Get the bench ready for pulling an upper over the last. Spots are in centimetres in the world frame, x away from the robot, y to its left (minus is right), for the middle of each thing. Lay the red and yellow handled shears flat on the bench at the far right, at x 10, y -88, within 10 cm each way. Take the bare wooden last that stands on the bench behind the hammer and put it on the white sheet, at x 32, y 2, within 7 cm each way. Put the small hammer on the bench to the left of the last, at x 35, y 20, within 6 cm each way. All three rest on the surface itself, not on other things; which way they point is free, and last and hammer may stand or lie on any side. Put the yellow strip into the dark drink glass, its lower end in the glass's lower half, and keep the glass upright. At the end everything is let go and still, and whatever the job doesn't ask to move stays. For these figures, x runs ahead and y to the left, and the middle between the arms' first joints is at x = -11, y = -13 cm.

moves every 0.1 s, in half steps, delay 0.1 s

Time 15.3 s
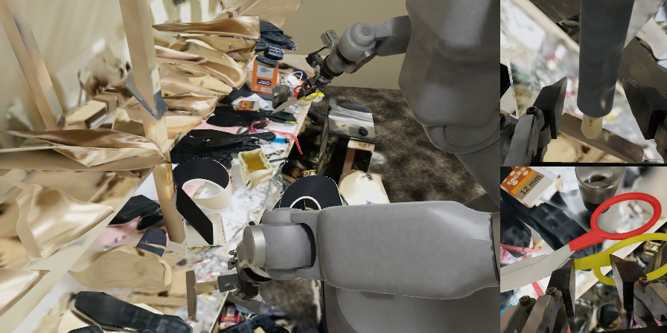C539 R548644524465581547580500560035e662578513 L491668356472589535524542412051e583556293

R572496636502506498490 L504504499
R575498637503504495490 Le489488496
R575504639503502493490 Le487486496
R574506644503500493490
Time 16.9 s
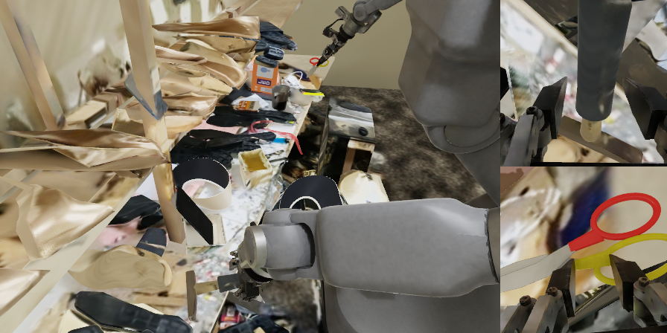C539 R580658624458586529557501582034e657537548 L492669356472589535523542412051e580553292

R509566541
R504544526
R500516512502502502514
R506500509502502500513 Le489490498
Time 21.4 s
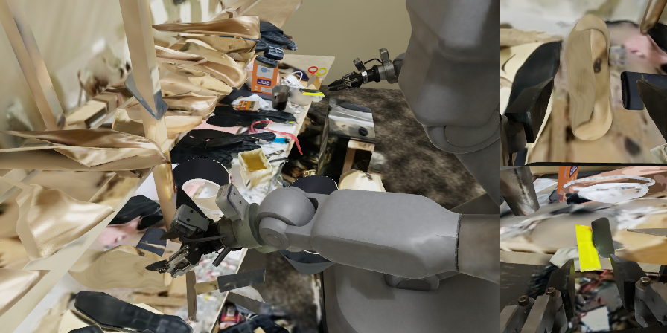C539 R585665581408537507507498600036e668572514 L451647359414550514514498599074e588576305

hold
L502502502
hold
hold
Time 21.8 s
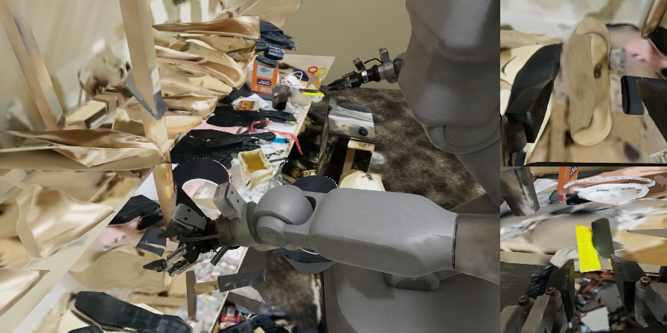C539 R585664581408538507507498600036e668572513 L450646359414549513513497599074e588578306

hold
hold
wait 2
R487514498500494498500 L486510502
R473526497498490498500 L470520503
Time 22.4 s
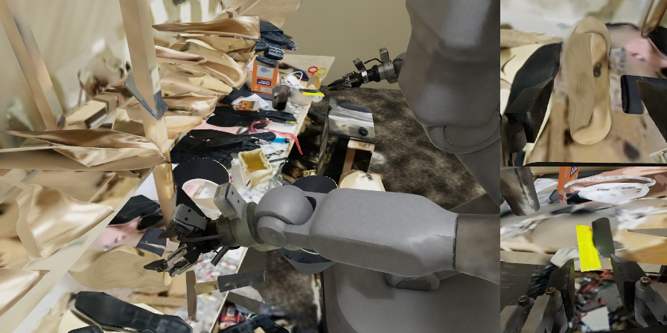C539 R585665580408538506506498600036e667573514 L450647360414549513514497599074e588578307

R468530504500492500500 L450530503
R474530504 L440534502
R480528503e465530498 L440534502
R484522503e469528495 L443532500
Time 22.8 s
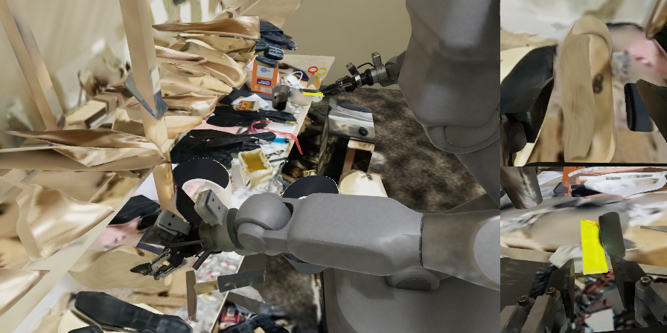C539 R579671580408538501501499600036e660577517 L441653362414550514514497599074e581583313

R490508510 L451528498
R499504506 L457522499
R505504503500500498464 L475512498498500500460
R504504501500500498464 L491504497500500500460
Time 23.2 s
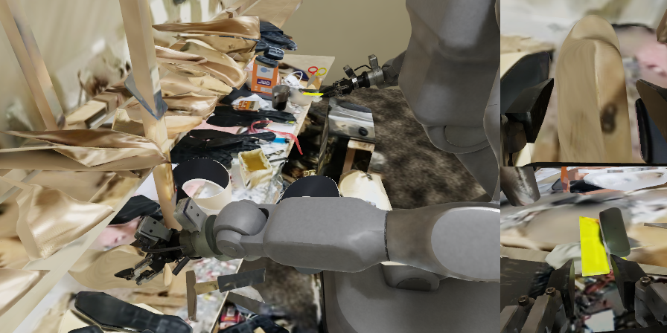C539 R577672580407538502501499600030e657580516 L432658362414550514514497599069e574586319

R504502501500500500476e493510493 L497500496500500500460
R504502501500500500477e493510493 L498500498500500502460
R503498504500502500477 L498498498500500502460
R502492502500500500477 L500498498500500500460
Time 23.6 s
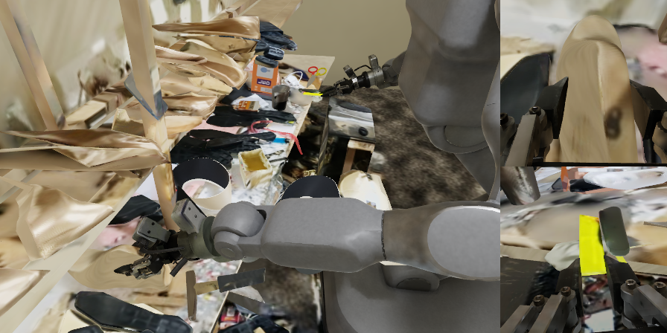C539 R577673580408538501501499600024e657581515 L431658362414549514514497599049e573586320

R506474489 L504480499
R508456478 L508462499
R508448478 L506448499
R505444483e542484462 L500440502e518494485
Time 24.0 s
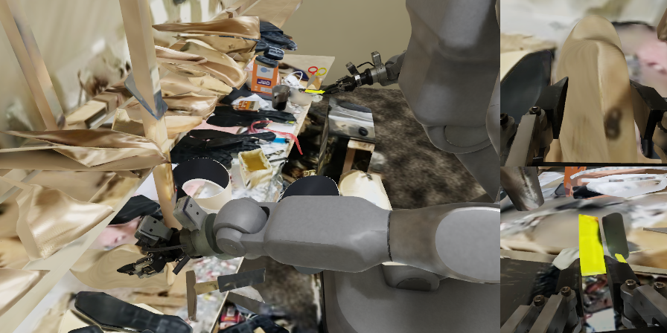C539 R579668578408539502502499600024e662578513 L434656362415551513514497599049e575585318

R501462492e522496472 L496458503e511500494
R498480498 L494476501
R498494498 L496486499
R498496498 L496488499
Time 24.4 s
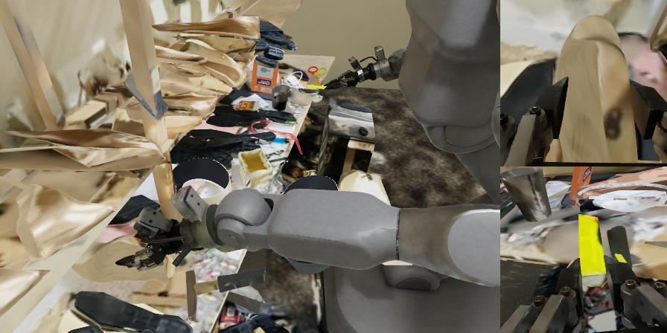C539 R580662577408538502502499600024e667576509 L434651362415551514514497599049e576584316

R498496498 L494490499
R498496498 L496494499
R498496498 L498494498
R498498498 L498496500
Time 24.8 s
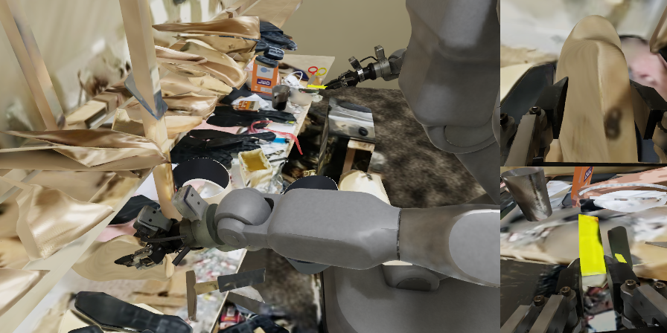C539 R580662577408538502501499600023e667576509 L434650362414550514514497599049e577584316

hold
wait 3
R495490497508496497490 L526496498
R491480493515494493490 L552492495
R484458489529486489490 L594488490
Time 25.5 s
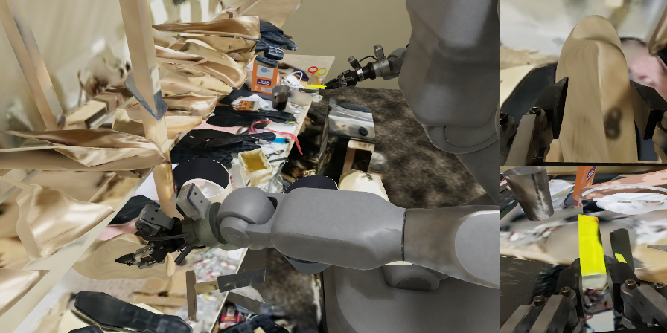C539 R579661577408540501499495600023e669575508 L436649361414549514514497599049e580583314

R478444479538480487490 L620480491
R470426477546476486490e547454480 L633480493500504500490
R469424473550474483490 L635482495502508500490
R465422476550474485490 L638490490502508498490e590430448
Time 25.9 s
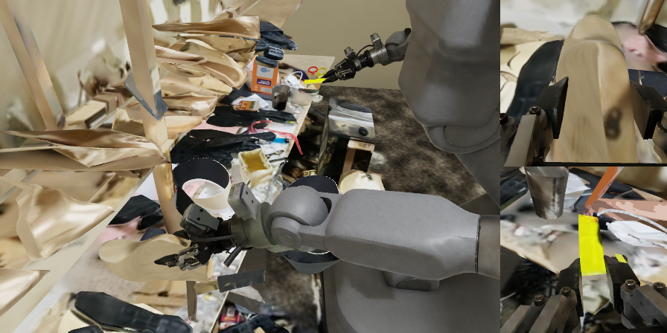C539 R574651574413550502483467593023e677567505 L459644358414549514515497599049e595574303

R463426472550474485490 L638494488500508498490e583422453
R461436472550474483490 L639496496500518498490
R458442471550474483490 L640498500499528496490
R454452469550474485490 L621502518497544496490
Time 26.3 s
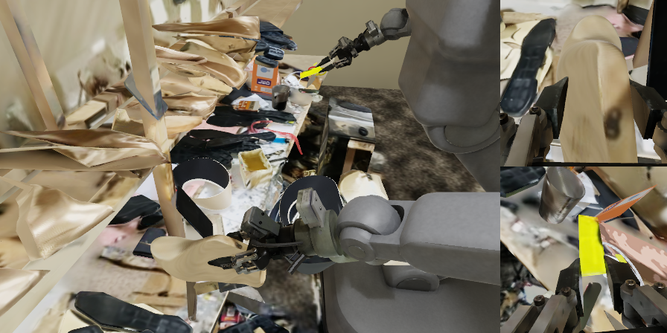C539 R568639570420560507461440570023e683560502 L486642356415548523525497597049e608556292

R452460468548474486490 L603508535497558496490e476398466
R449470466548474484490 L573508536498562498490
R445476465548474484490 L552512530498560498490
R443482461548474486490 L532510533498560498490
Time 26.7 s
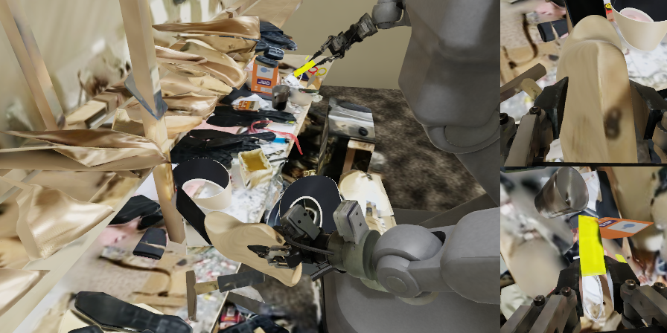C539 R560632567426565516444427540023e684557502 L504641364430548552558497581049e605538285

R441488462548474486490 L519510537498560498490
R442492459544474484490e486490547 L502510544498558500490
R444492461540474485490e481490554 L491512552498558502490
R460496466529480489490 L478512561500558502490
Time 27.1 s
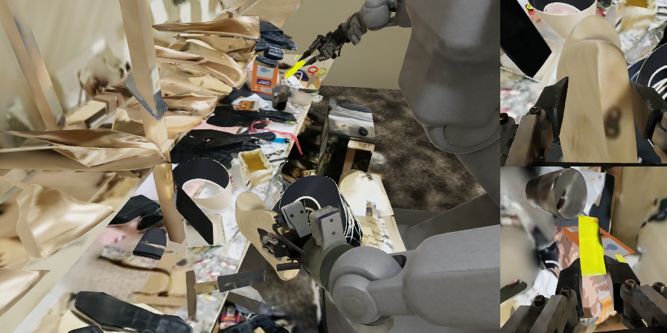C539 R550629563431566528431427502023e682557508 L511643374462550578589496545049e601545287

R473498474517488493490 L469512564500558500490
R485500486508494497490 L455520567500554500490
R492502491 L447530568502550500490
R499502496 L449538556502536500490
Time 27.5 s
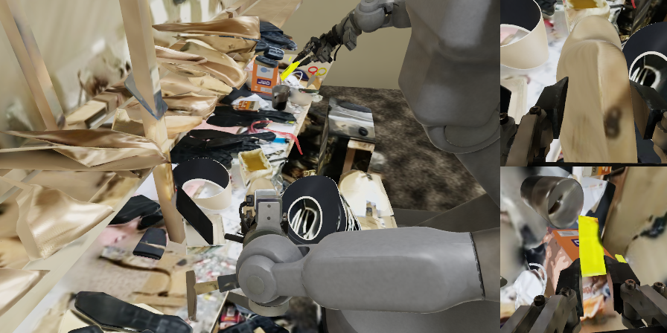C539 R544628559432566532427433484023e680556514 L507647390504550587600497496049e584569301

L452542539500520498490
L474530513497508496490
L492512501
L501504494
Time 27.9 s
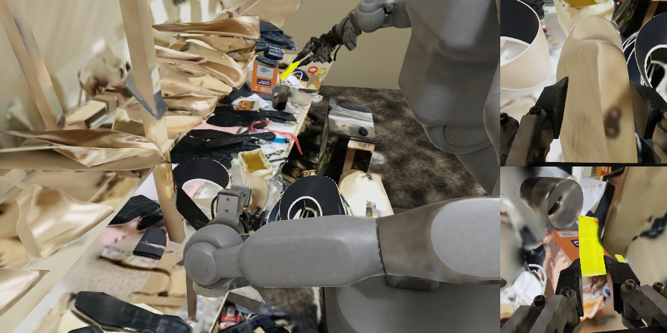C539 R544628558432566532428433484023e680556514 L500652398517549585598498482049e568578314

L504504497
L504502497
L504502499
hold
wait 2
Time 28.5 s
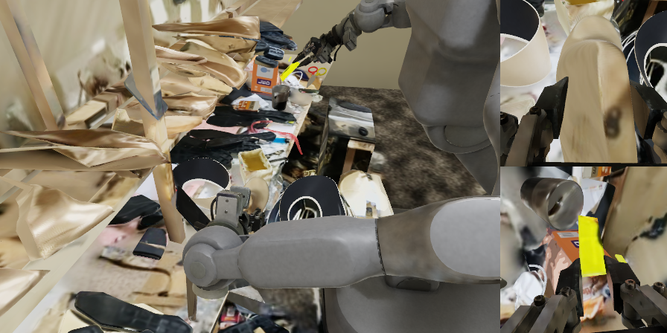C539 R544628558432566532428433484023e679556515 L500653397517550585598497482049e568578314

hold
R494518499503500491490 L502514500
R487536496504500485490 L502528500
R479546496503498483490 L500532502
R479554498504500479490 L498526502
R482548499505500481490 L496510501500500502524e485488495
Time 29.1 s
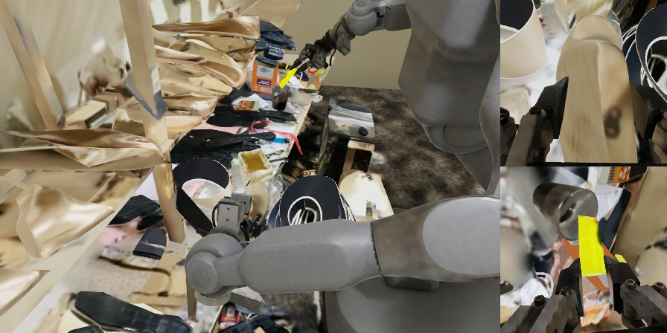C539 R542634557438571532422440482023e675559519 L501657397517550585598496482049e567580316

R479540498504500485490 L498500500500500502524e485480486
R484538503502502487490 L501502496498502500521
R484534501502500489490 L502504498498502500508
R492520503501500494516
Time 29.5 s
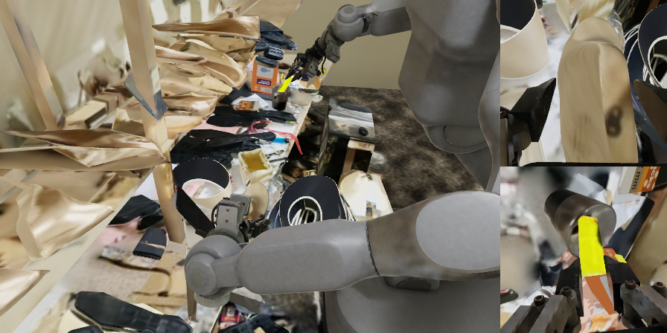C539 R538643556447578535415451480023e665564527 L500658397517549586598497482070e565577315

R497508505500502498516 L502504500
R501504506500502498513 L502504500
R503504506500502498505
R503504506
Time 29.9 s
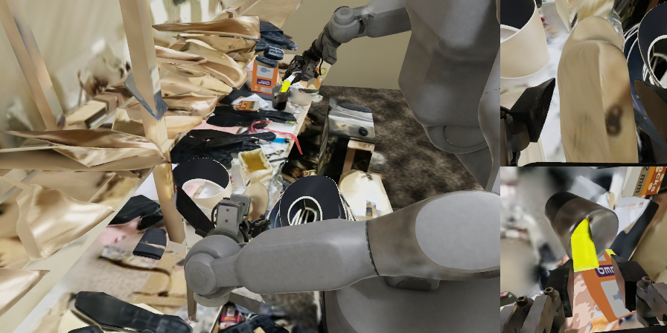C539 R537644556449579535414453480037e663565528 L500658397517549585598497482071e565577315

R503504506
R503502504
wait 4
R515486493 L498484490
R530472487 L496468478
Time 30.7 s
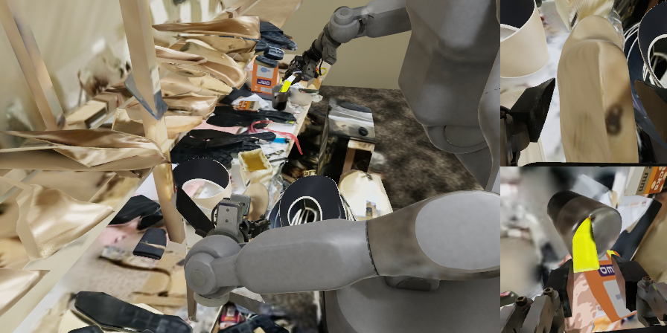C539 R537645556449579535414453481038e663565528 L500658397517550585598497482071e565577315

R554456472 L493446461
R571448467 L490430453
R566458470 L493420450e508444450
R553468477 L500418451e509438448
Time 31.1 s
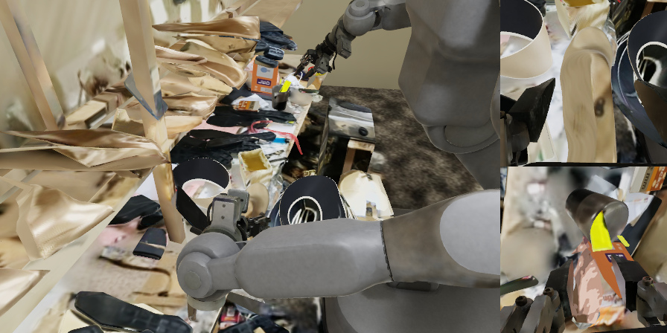C539 R549637553450579535413453482038e673557523 L499647390517549585598497482071e567571308

R528480485 L511438459
R508490490 L517454471
R497494492 L512476488
R495494493 L505492495
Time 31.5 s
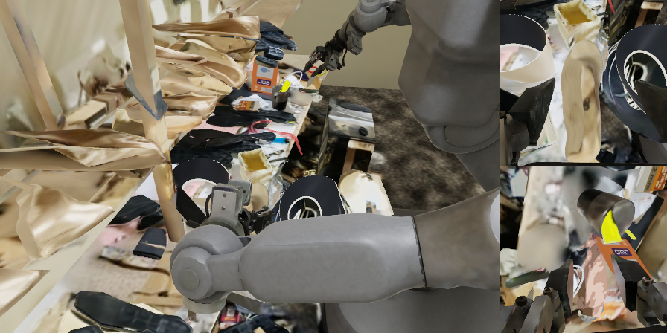C539 R555635552450579536413454482038e679552519 L500635383517549585598498482071e569563300

R495494493
R497496494
R497498496
hold
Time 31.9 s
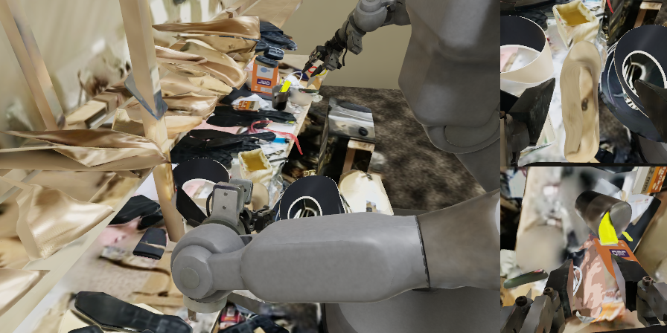C539 R554634551450579535414453481038e679552519 L501634382517550585598498482071e570562300

hold
hold
hold
hold
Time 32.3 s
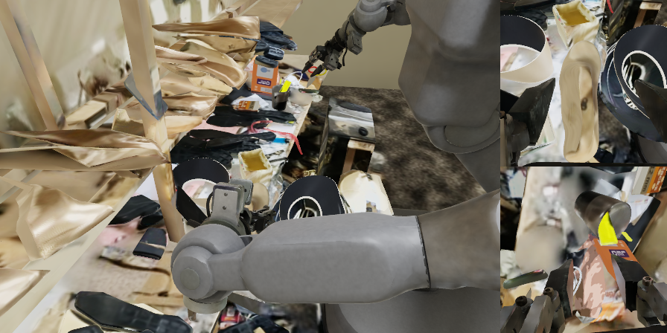C539 R554634551450579535414453481038e679552519 L501634382517550585598497482071e570562300

hold
hold
hold
hold
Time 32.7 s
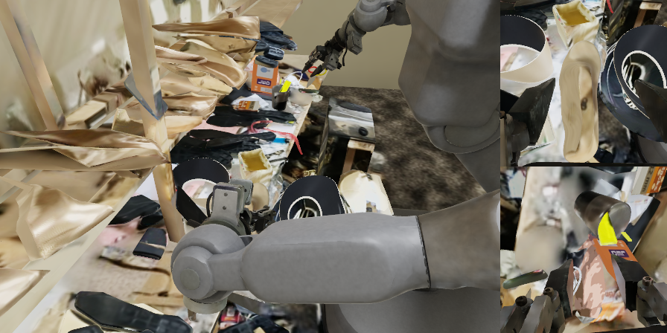C539 R554634551450579535414453481038e679552519 L501634382517550585598497482071e570562300

hold
hold
hold
hold
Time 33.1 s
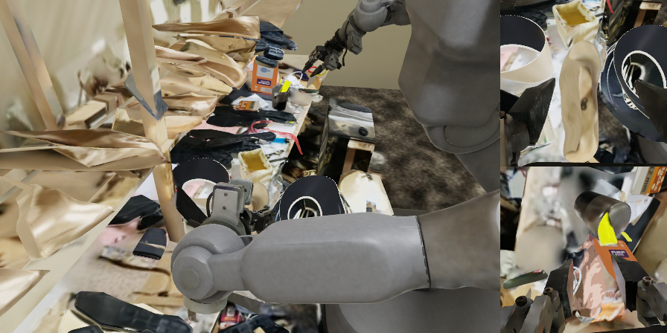C539 R554634551450579535414453481038e679552519 L501634382517550585598497482071e570562300

done
